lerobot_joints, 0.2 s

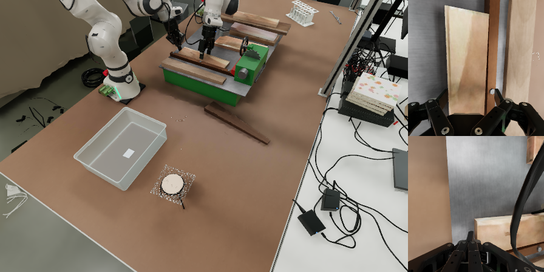R joints 29 -23 52 -164 0 154 -10, 141 -177 126, 32 0 -95, 95 0 32, 0. L joints -45 41 -24 -93 8 151 -68, 315 -188 126, 1 -38 -93, 2 -93 38, 88. Camera 862 -1145 868, -30 52 -80, 87 49 -1
{"right_j1.pos": 29.1, "right_j2.pos": -22.5, "right_j3.pos": 51.6, "right_j4.pos": -164.4, "right_j5.pos": -0.4, "right_j6.pos": 153.8, "right_j7.pos": -9.8, "right_grip.pos": 0, "left_j1.pos": -44.8, "left_j2.pos": 40.6, "left_j3.pos": -23.8, "left_j4.pos": -93.4, "left_j5.pos": 7.7, "left_j6.pos": 150.8, "left_j7.pos": -68.0, "left_grip.pos": 100}

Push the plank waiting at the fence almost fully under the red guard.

{"right_j1.pos": 24.7, "right_j2.pos": -19.8, "right_j3.pos": 50.8, "right_j4.pos": -163.7, "right_j5.pos": -3.5, "right_j6.pos": 156.1, "right_j7.pos": -12.2, "right_grip.pos": 0, "left_j1.pos": -46.2, "left_j2.pos": 42.3, "left_j3.pos": -23.2, "left_j4.pos": -90.0, "left_j5.pos": 8.2, "left_j6.pos": 149.0, "left_j7.pos": -68.6, "left_grip.pos": 100}
